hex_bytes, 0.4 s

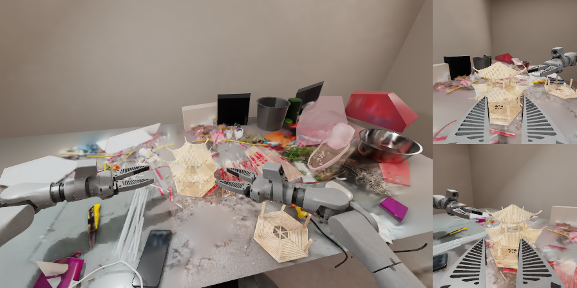R 32 454 482, -85 16 51, 52 0 86, 67. L -260 453 492, 86 16 48, 49 0 -87, 71. Base. Camera 612, 0 54 84, 100 0 0

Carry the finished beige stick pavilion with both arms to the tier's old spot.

8008008008008008006DD8008008008008008006868E486D7AF
